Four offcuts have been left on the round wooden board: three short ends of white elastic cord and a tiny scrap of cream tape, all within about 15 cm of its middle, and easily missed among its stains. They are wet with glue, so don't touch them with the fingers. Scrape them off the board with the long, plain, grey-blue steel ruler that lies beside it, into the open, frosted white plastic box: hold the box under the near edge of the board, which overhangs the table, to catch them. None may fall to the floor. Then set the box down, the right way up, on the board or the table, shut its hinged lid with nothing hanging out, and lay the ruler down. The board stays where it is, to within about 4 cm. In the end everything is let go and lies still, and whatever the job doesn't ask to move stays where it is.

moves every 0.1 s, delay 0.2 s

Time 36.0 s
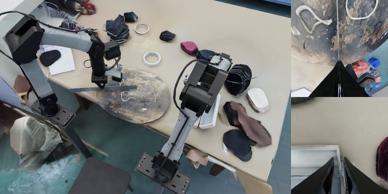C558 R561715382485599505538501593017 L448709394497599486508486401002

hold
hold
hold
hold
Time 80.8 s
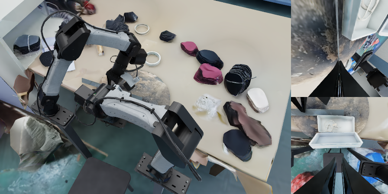C558 R474688342515594530593497464016 L457709393457585471468455417002

R500495502
R500496501
R500498500
hold
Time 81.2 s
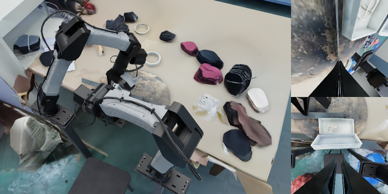C558 R474687343516593533593497463016 L457709393457585471468455417002

hold
R497514500500502500500
R493528500500504500500
R493543499499505499500
R501540496497505496500
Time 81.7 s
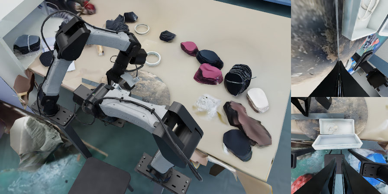C558 R473686343515593533593498463016 L457709393457585471468455417002

R510532503497503495500
R513524513498502497500
R519516522498501496500
R524507527496499494500
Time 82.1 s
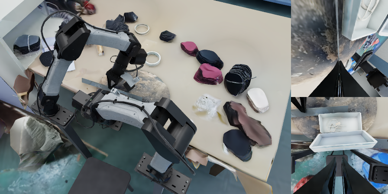C558 R470695344514593534591501459016 L457709393457585471468455417002

R523501530496497495500
R519496534497496496500
R520499537498496496500 L499501497
R522505538497497495500 L499501496
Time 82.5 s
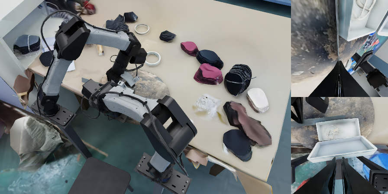C558 R475694354515593534590501456016 L457709394457585471469456416002

R522519535496497494500 L501501500
R522530531494497494500 L502501505498501499499
R520539519491496494500 L504501509
R517544509489495495500 L505500511498501498499
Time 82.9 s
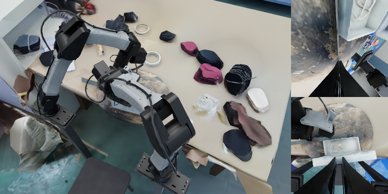C558 R479689367514591539589505456016 L457709394457585471470456416002

R514545502488495496500 L505499510
R512543500489496497500 L503499507
R508533496491496498500 L502499504
R506523495493497499500 L502499503
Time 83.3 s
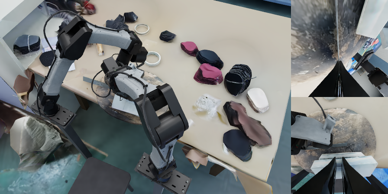C558 R484697377517591538590501456016 L458710396457585470468454417002

R505517493494498500500 L502499503500499498514
R505516494494498500500 L502499503500499498509
R505516494495499500500 L502499503
R505516494495499499500 L502499502
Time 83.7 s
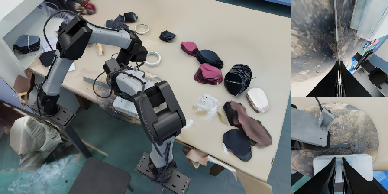C558 R485700377517592536591499458016 L458710396457585470468454417005

R504513494495499499500 L502499500
R502508496497499500500
R501503498
R501488498
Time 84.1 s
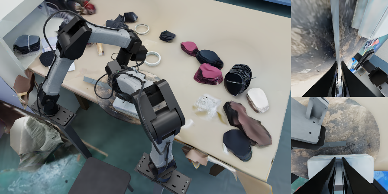C558 R486703376517593532591498458016 L459709397458585469468454417011

R501474497
R502460492500500500534 L503499507
R501449493504500502534 L505498513
R498446498508500504516 L505498516
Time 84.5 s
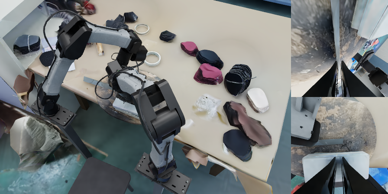C558 R488703372520594526591492459025 L459709397458585469468454417011

R500441492508500504500 L498490515504499495540
R503437484507501504500 L493480515508499489540
R500449491508501504500 L490469514511498485518
R494465501509501505500 L488462512512498485500
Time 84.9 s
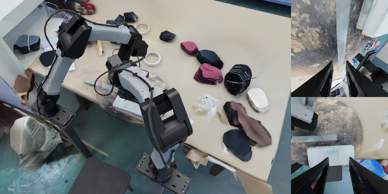C558 R491690367520595525591491459050 L461708402463588470467457416041

R494482504506501503500 L489469509510499488500
R495487502504501502500 L490483504506500494500
R495487502504501502500 L490489503505500496500
R495487502504501502500 L490490503505500496500
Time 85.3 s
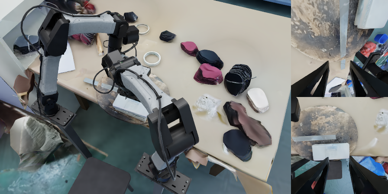C558 R491682365518594529591495459050 L460698406480596478464472411050

R496488503504501501500 L490487504505499495500
R498491502503501501500 L491487504505499495500
R500494501 L492490503504500496500
R502496501 L492492501504500497500
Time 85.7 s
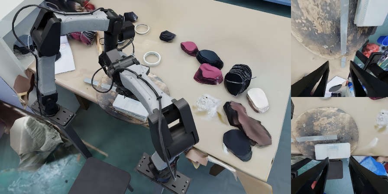C558 R490681366517594530591496459050 L459694407486597482464478410050

R501498501 L492492501504500497500
L492491501504499496500
L493493501503499498500
L494496500
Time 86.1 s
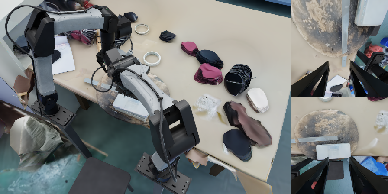C558 R490679366517593531591498458050 L458691408492599485463483409050

L495499499
L495499499
L495499499
L495499499
L495499499
L496499500
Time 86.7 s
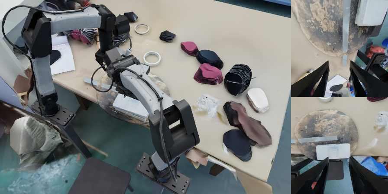C558 R490679366517593532591497458050 L458690409493599486463485408050

L497500500
hold
hold
hold
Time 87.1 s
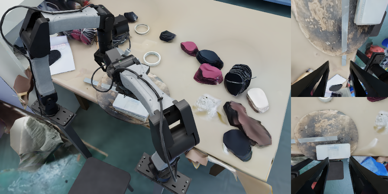C558 R490679366517593532591497458050 L457689408493599487463485408050

hold
hold
hold
hold
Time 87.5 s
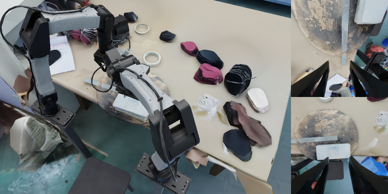C558 R490679366517593532591497458050 L456690408493599487463485408050

hold
hold
hold
hold
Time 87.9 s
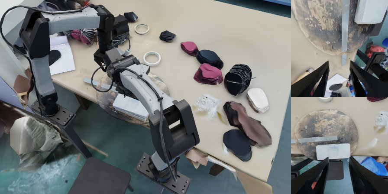C558 R490679366517593532591497458050 L456690408493599487463485408050

hold
hold
hold
hold
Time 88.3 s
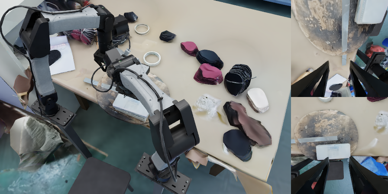C558 R490679366517593532591497458050 L456690408493599487463486408050

hold
hold
hold
hold
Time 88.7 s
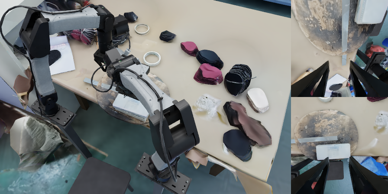C558 R490679366517593532591497458050 L456690408493599487463486408050

done
